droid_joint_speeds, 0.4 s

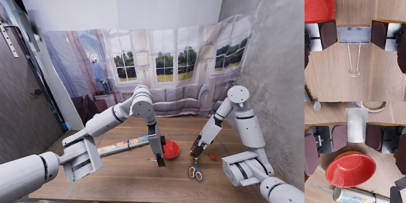R joints 156 -89 74 84 53 -136 -10, 489 -275 102, -4 33 -94, -83 51 21, 23. L joints -150 -112 151 -83 -50 108 6, 446 -73 123, 5 -23 -97, -100 4 -6, 46. Torso joints 342. Base. Camera 49 -3 717, 89 -2 -46, -2 -100 0

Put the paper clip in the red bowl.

[0.00, 0.00, 0.00, 0.00, 0.00, 0.00, 0.00, 0.78, 0.01, 0.03, 0.04, 0.03, 0.02, -0.14, 0.24, 0.56, 0.000, 0.000, 0.000, 0.000]
